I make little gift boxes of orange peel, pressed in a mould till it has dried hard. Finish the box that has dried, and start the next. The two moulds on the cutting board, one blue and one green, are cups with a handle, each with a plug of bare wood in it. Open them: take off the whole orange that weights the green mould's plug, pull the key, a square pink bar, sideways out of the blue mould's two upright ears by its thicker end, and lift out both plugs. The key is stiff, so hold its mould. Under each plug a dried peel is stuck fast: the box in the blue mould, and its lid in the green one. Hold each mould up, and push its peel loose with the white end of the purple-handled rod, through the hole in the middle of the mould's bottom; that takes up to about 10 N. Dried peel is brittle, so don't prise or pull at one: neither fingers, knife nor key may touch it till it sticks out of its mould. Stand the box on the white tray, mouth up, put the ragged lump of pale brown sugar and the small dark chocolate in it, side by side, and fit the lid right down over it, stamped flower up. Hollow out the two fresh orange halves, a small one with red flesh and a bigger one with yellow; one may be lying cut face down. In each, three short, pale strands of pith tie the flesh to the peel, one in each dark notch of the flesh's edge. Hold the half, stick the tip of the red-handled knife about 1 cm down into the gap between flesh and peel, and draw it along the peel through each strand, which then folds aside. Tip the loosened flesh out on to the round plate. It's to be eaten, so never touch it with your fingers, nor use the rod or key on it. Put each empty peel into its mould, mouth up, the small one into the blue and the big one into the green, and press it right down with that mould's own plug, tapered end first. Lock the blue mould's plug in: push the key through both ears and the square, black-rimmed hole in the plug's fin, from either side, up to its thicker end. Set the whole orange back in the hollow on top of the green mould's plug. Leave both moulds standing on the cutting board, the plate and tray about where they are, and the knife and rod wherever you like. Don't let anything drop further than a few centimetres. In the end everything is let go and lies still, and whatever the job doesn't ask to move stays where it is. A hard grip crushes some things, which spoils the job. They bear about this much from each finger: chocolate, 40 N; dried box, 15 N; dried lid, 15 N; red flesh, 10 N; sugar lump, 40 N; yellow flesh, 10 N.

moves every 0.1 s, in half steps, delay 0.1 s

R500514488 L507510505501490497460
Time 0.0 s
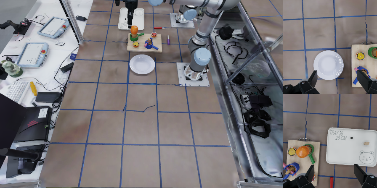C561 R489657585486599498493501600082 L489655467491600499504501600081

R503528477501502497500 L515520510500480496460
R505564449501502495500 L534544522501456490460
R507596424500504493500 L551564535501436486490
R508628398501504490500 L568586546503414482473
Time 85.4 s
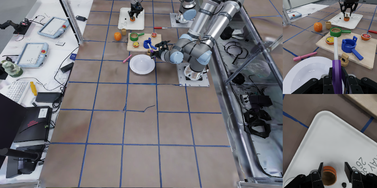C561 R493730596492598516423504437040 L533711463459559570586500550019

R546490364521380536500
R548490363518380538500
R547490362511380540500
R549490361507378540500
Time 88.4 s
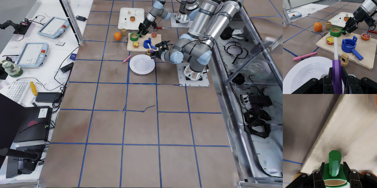C561 R504741548448581473546500411040 L533711463459559570586500550019

R500498500500500500460
R500496500
R500496500500500500474
R500496500500500500480
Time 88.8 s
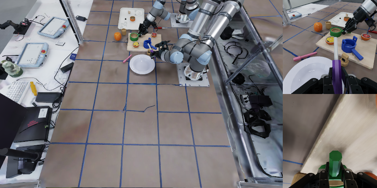C561 R504741548448581473546500411021 L533711463459559570586500550019

R500496500500500500480
R500496500500500500480
hold
hold
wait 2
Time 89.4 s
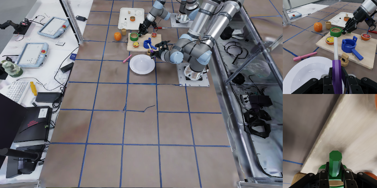C561 R504741548448581473546500411021 L533711463459559570586500550019

hold
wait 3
R500484500
R500466500
R503448505502506496490
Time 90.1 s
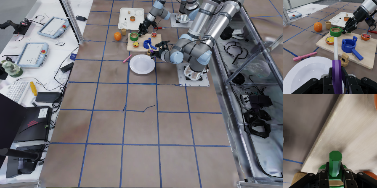C561 R504740548448581473546500411021 L533711463459559570586500550019

R505434509504510491490
R510434522508522482490
R515438530512532472490
R525438548516550456490
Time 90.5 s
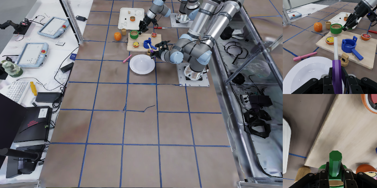C561 R505732550451584477541499409021 L533711463459559570586500550019

R536436562517564442490
R545432573514576429490 L494500517498502497490
R550426582512582421490 L490500534495504496490
R554422584505586416490 L478502573488510491490
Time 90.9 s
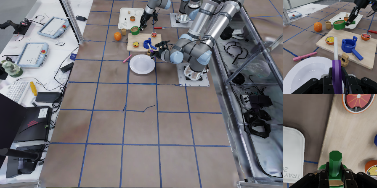C561 R509725557470595494515498401021 L532711464460559570587500550019

R555420586499588415490 L466502608480516489490
R556422585491590413490 L454502644473522486490
R558424584482592413490 L445500673468526484490
R557434582473594414490 L438500696463528484490
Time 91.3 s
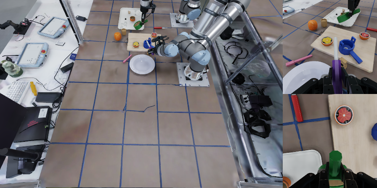C561 R515717567504600497477498403021 L528712477469568567590499543019

R554444582464594414490 L432498713460530486490
R553462580454596420490 L428500722458530487490
R551476579446596423490 L426500728456532488490
R548496579438596429490 L434504733453532490490
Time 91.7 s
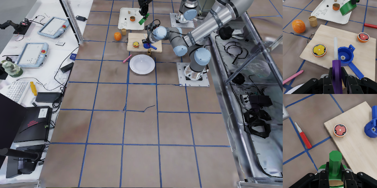C561 R522711578533591475441499419021 L520712501482580557595499531019

R545510578432596435490 L440506736450536490490
R544526576427594445490 L464512736444540491490
R541538575423594452490 L483516737438544492490
R539546575420594461490 L514522728431548494490
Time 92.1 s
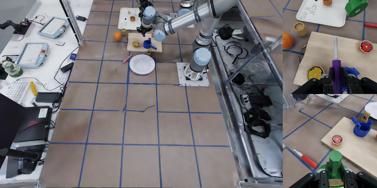C561 R528713587536569437414499449021 L513713529494591540599499516019

R537550576417594469490 L541528721426550497490
R535552577414592479490 L563530704425552502490
R535552577413592486490 L577532689424552505490
R532548571418586494490 L578530663432548507490
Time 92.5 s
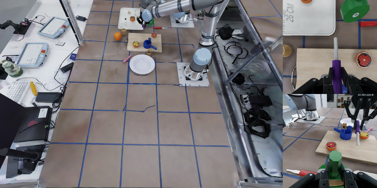C561 R532719597513538408401499486021 L518716555501599511600500495019

R529544566427580501490 L572526641441542509490
R521534552440564505490 L558520607454532508490
R517524541455550506490 L545516582466524508490
R511514526470532504490 L528510553478516506490
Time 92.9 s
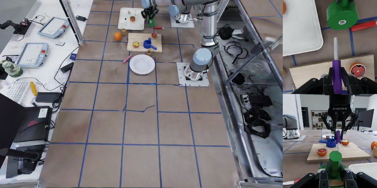C561 R536724604483510402401499517021 L526719571498599488598500479019

R506508515481520504490 L518506531486510504490
R504504507489510502490 L510504517494506501490
R504502502494506501490 L505502509
L502502503
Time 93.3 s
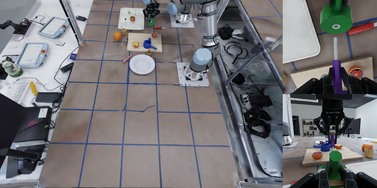C561 R536725606475502403403499525021 L528720574496598483597500475019

hold
hold
hold
hold
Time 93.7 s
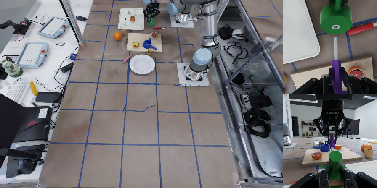C561 R537725606474501403403500526021 L528720575496598483597500474019

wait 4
L503506510506500499490
R498498501 L506512518512500497490
L507516524518500494490
L508518525519500493490
L507512519516498495490
L503506512512498497490
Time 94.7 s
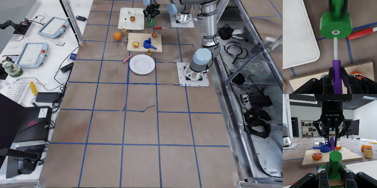C561 R537725606474501403403500526021 L529723578498599490597499474019

L501502506506500499490
hold
hold
L501500502
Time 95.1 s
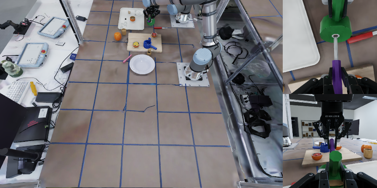C561 R536725606474501403403500526021 L529723579498600492597500474019

L502502503
L502504508
L503506510
L503508512
L504508514
L504510514
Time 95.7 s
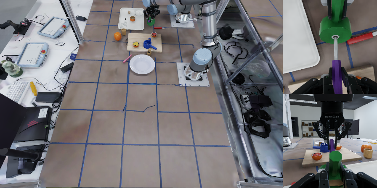C561 R536725606474501403403500526021 L530724580498600492597499474019

L505510516
L505510516
L503510517
L503510517
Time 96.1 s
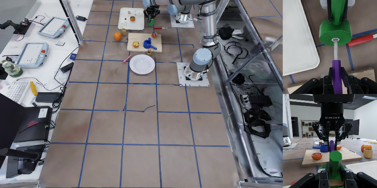C561 R536725606474502403403500526021 L530725581498600492597499474019

L504512519
L504512519
L506512518
L506510518
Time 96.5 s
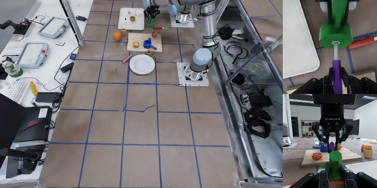C561 R536725606474502403403500526021 L531727583498600492597499474019

L505510516
L503508512
L502504508
L501502506
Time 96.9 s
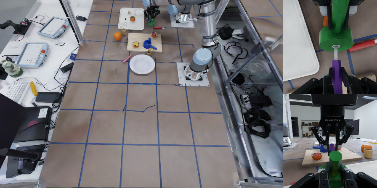C561 R536725606474501403403500526021 L531728585498600492597499474019

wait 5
L496490486
L493482472
L487466450
L481452432
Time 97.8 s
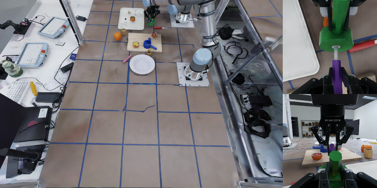C561 R537725606474501403403500526021 L531727584498600492597500474019

L479444420
L478440414
R500482500 L482448406
R500466500 L487456401
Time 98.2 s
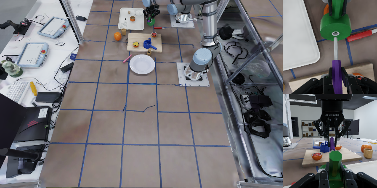C561 R537725606474501403403500526021 L528720575499600492597499474019

R499446498503496498490 L492462375
R498430497506494499490 L496466350
R495438487514484496490 L497466324
R491448477523476496490 L498466302
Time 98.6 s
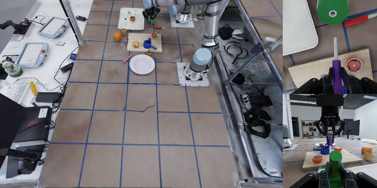C561 R536719606476503403403500524021 L527716559499600492597499474019

R486466464536460495490 L500466289
R479482452550448494490 L501466282
R475492441563434498490 L503466278
R468498433573424502490 L502466277
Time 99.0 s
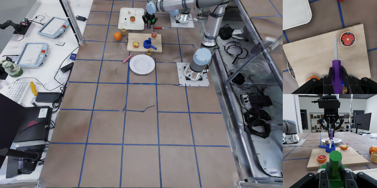C561 R535715601494519402400500507021 L527711534499600492597499474019

R465500428578418510490 L503468283
R461500425582416517490 L505470289
R459502425582414526490 L504474312
R458502423579414533490 L505476333
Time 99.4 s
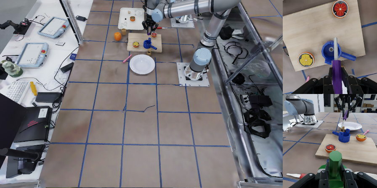C561 R531716593525549417404500471021 L527707508498600493597500474019

R456504424577412541490 L504482371
R453508423574412547490 L503486401
R451512424569412555490 L502492436
R450516422563412561490 L503496461
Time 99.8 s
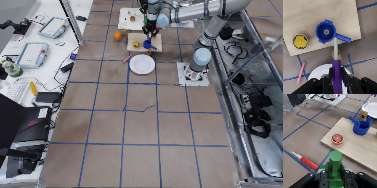C561 R527717584540577450422500438021 L527705494498600492597500474019

R448520422555412567490 L503498477
R448524422551410572490 L503500489
R447528420542410577490 L501500495
R448534419537410580490
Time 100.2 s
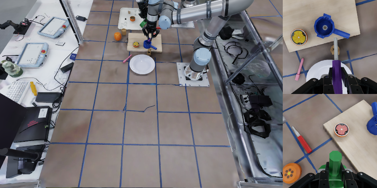C561 R521721575528595483450499413021 L527705491498600492597500474019

R447538417529412582490
R449540416521412585490
R449542416513412585490
R451542415505412585490
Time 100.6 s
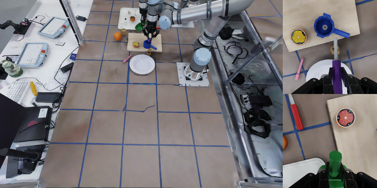C561 R514726565497600499486499401021 L527705491498600492597500474019

R453544416498412584490
R456544417491414584490
R463538424486422575490
R470532432483430566490
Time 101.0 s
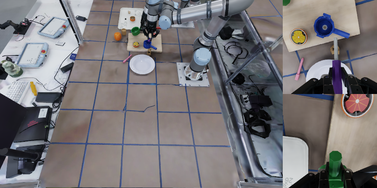C561 R508732555464593490523499403021 L527705491498600492597500474019

R479534448485446550490
R485538462489460537490
R491540477492474523490
R495544487495486512490
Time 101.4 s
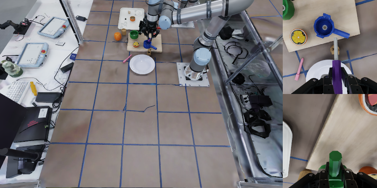C561 R505737549450583475544500410021 L527705491498600492597500474019

R499534494497492506490
R498522497
R499512498499498503520
R500506500500500500520
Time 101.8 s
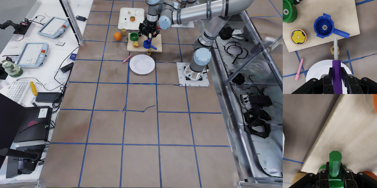C561 R505740548449581473547500412021 L527705491498600492597500474019

R500502500500500500520
R500502500500500500520
R500500500500500500513
hold
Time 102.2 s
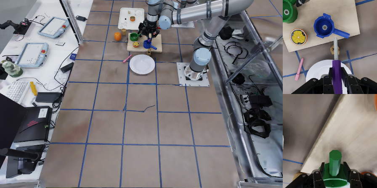C561 R505741548449581473547500412041 L527705491498600492597500474019

hold
R505484501 L510506513504498500490
R510466506 L519514524506498499490
R513446514 L544530556514500496490
R513432522502500499500 L566546582522500494490
R502440538503500494500 L591564613530500492490
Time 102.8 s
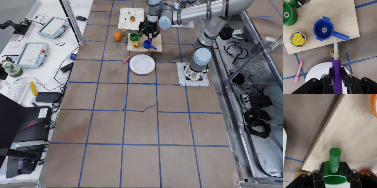C561 R506737549449582473547500412041 L530707495499600496597500475019

R489450553506498490500 L609576636534500492490
R467468579509498483500 L620584650538500490490
R448482602511498480500 L627588660540500489490
R426492635516498472500 L631592662541500488490
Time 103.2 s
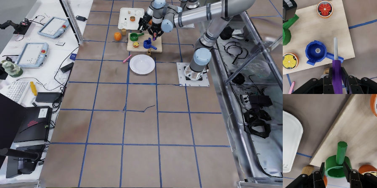C561 R504732557453585475547500412041 L542716511502599511597500475019

R411498661518498467500 L635592664541500488490
R399500681521498460500 L635592664541500488490
R392502692522496457500 L635592664541500488490
R387502700522496457500 L630586656540500489490
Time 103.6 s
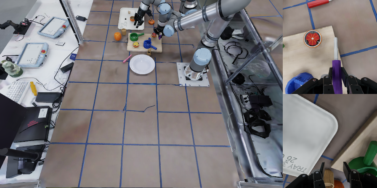C561 R492732576466592482548501412041 L558727532507596528597500475019

R387504704523496456500 L625582647540500489490
R390504700523496456500 L608572627533500490490
R393504694523498459500 L596562609529502490490
R404504674520498463500 L572558581521502492490
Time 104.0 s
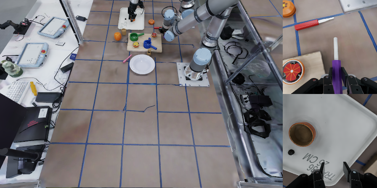C561 R478732600484598491549500413041 L571737549511590543597500475019

R416504653518498467500 L555556558515502494490
R435502619513498474500 L535554537510500497490
R451502591511498480500 L523552519
R467502559506498487500 L513538511
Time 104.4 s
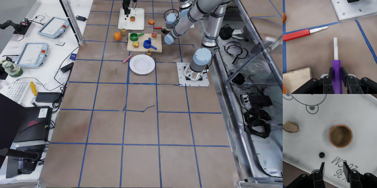C561 R469733617497600498550500413041 L577743556513587548597500474019

R481502534505500493500 L509526504
R489500518 L505516501500500500517
R496500509 L504508500499500498517
R498500504 L504504500499500498517
